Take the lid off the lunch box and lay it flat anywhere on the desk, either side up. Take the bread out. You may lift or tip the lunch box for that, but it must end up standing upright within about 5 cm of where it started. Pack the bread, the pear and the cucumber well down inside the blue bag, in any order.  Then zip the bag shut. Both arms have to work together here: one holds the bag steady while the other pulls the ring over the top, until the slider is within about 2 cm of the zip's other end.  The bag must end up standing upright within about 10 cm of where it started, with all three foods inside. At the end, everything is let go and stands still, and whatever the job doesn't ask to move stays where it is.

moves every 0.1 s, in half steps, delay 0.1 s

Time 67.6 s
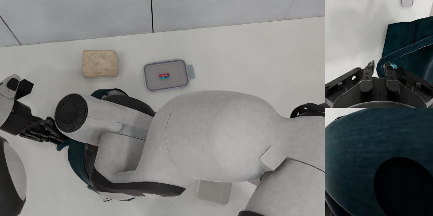C569 R479739323522596516480521404065e539600265 L439735318568571480572431497024e437601262

R498500498500500500514
hold
R498494502
R498492502
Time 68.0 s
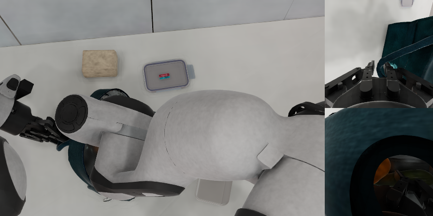C569 R479740322522596516480520404078e539601265 L439735318568571480572431497024e437601262

R498492502
R498492502
R498492502
R498492500
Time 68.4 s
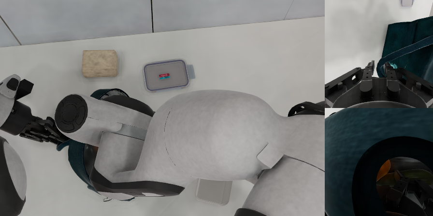C569 R479740322522596516480520404078e539601265 L439735318568571480572431497024e437601262

R500494500
R500494498
R500496498
R493468493
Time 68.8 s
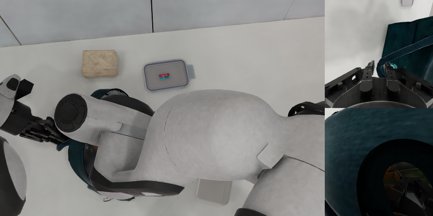C569 R479739323522596516480520404078e539601265 L439735318568571480572431497024e437601262

R486440486
R473390476497498504500
R467348465495498507500
R469318461480494523500
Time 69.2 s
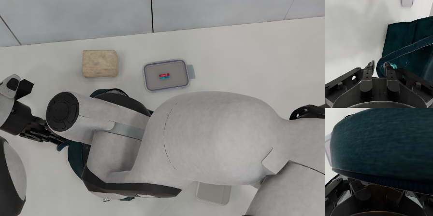C569 R475733322522596517479521404078e541599262 L439735318568571480572431497024e437601262

R477304462468488536500
R492318499468486536500
R501338535475486531500
R493398586485488520500
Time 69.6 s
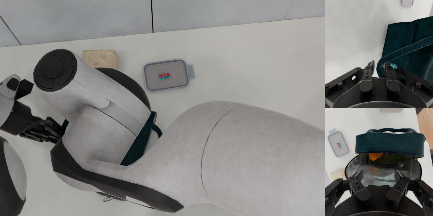C569 R469706320507600505480507402078e549592252 L439735318568571480572431497024e437601262

R480452620488488512500
R467504643489486506500
R457538655487486504500
R451564663490484502506
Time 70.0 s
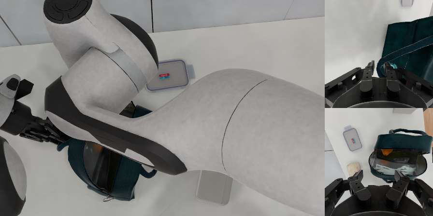C569 R469695337502600504484504401078e550594256 L439735318568571480572431497024e437601262

R451574669491484503506
R453582663494484501507
R456584657496484501500
R461598640496484501500
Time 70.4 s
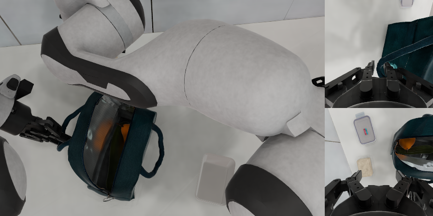C569 R464706361501600501488501401084e541606275 L439735318568571480572431497024e437601262

R465610624498484502500
R473598587498486502500
R478582555498488502500
R481540530500490502500
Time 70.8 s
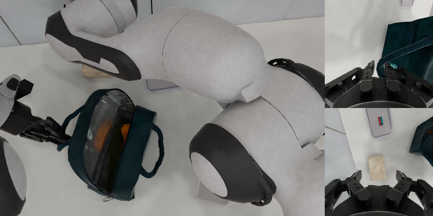C569 R461724378502600499491499400085e534623289 L439735318568571480572431497024e437601262

R485506518502490502500
R488482510503490505500
R489476506503490505500
R491478503502490502500
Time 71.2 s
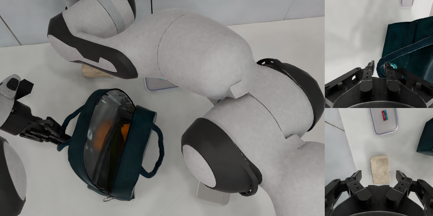C569 R460729381502600499491499400085e532629293 L439735318568571480572431497024e437601262

R492482499502490502500
R492484499502490502500
R494484499500490502500
R494484499500490502500
R494484499500490502500
R494484497500490502500
R494484497500490502500
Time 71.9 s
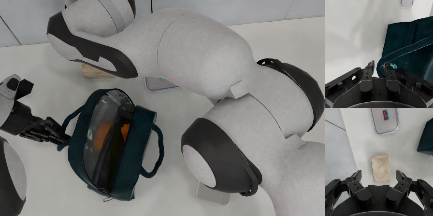C569 R459729381501600499492500400085e532629293 L439735318568571480572431497024e437601262

R494486497500494502500
R495488495
R497488495
R497488495
R497488495
R497488495
R497488495
R497490493
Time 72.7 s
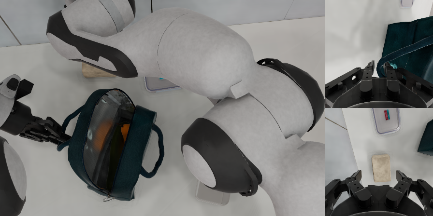C569 R459728381501600500494500400085e532629293 L439735318568571480572431497024e437601262

R497490493
R499492494
R499494494
R501496494
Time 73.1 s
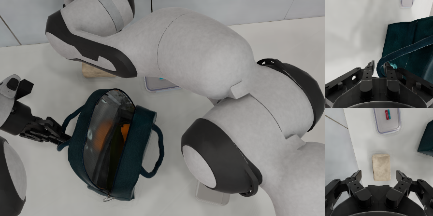C569 R459727381501600500495500400085e532628293 L439735318568571480572431497024e437601262

R501496494
R501496494
R501496494
R501496494
R501496494
R501496494
R499498494
R499500494
R499502494
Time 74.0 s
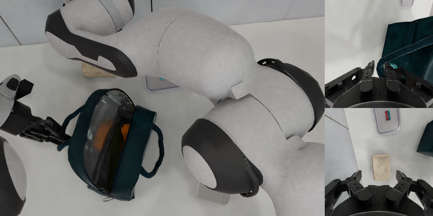C569 R459727381501600500495500400085e532628292 L439735318568571480572431497024e437601262

R501502494
R501502496
R501502496
R501502496
R501502496
R501502496
R501516494500498502500
R501530494
R499554494500494500500
R496574497502494502500
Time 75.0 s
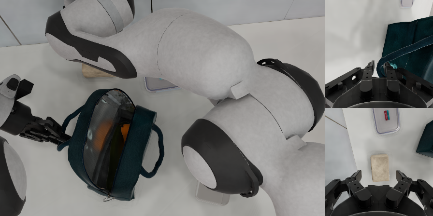C569 R459729380501600499496499400085e532628293 L439735318568571480572431497024e437601262

R494588501502492502500
R491598503502492502500
R491584507504492503500
R492566511504494501500
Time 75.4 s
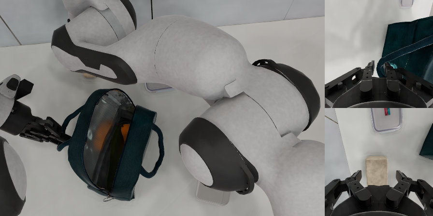C569 R459739378501600498500498400085e531631294 L439735318568571480572431497024e437601262

R492540513506496501500
R494520515506498501500
R493510517506498501500
R493508517506498501500
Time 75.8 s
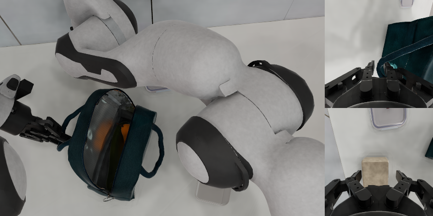C569 R459745377500600497501497400085e530634295 L439735318568571480572431497024e437601262

R494508515506498501460
R494508515506498499460
R494508515506498499460
R494508515506498499460
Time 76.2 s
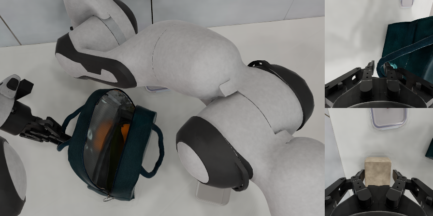C569 R459745377500600497501497400054e530634295 L439735318568571480572431497024e437601262

R496508516506498499460
R496508516506498499460
R496508516506498499460
R496508516506498499460
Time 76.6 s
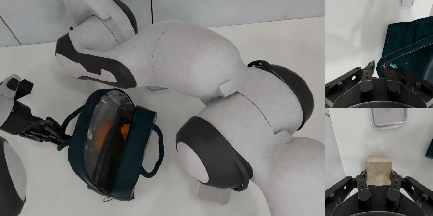C569 R458745377500600497501497400052e530634295 L439735318568571480572431497024e437601262

R496508516
R498510514
R499510510
R499508508
